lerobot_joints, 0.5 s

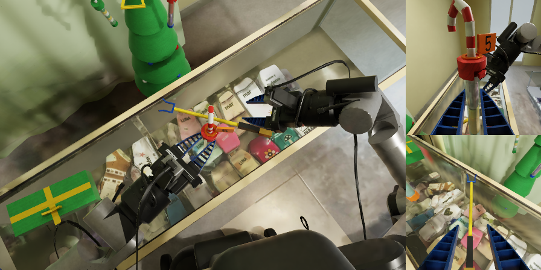R joints -18 -58 3 -112 -91 64 -129, 417 -165 139, 38 69 -61, 88 -48 1, 45. L joints -15 57 -30 -142 -145 -16 -104, 337 -20 265, 50 -87 -1, -87 -50 -1, 22. Camera 186 31 910, 25 -6 -97, -25 -97 0
{"right_j1.pos": -17.9, "right_j2.pos": -57.5, "right_j3.pos": 2.6, "right_j4.pos": -111.8, "right_j5.pos": -90.8, "right_j6.pos": 64.3, "right_j7.pos": -129.1, "right_grip.pos": 44, "left_j1.pos": -14.5, "left_j2.pos": 56.7, "left_j3.pos": -30.0, "left_j4.pos": -142.1, "left_j5.pos": -145.4, "left_j6.pos": -15.9, "left_j7.pos": -104.3, "left_grip.pos": 21}

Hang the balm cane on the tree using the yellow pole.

{"right_j1.pos": -13.4, "right_j2.pos": -55.5, "right_j3.pos": 8.8, "right_j4.pos": -108.4, "right_j5.pos": -85.4, "right_j6.pos": 60.1, "right_j7.pos": -133.8, "right_grip.pos": 44, "left_j1.pos": -14.5, "left_j2.pos": 56.7, "left_j3.pos": -30.0, "left_j4.pos": -142.1, "left_j5.pos": -145.4, "left_j6.pos": -15.9, "left_j7.pos": -104.3, "left_grip.pos": 0}
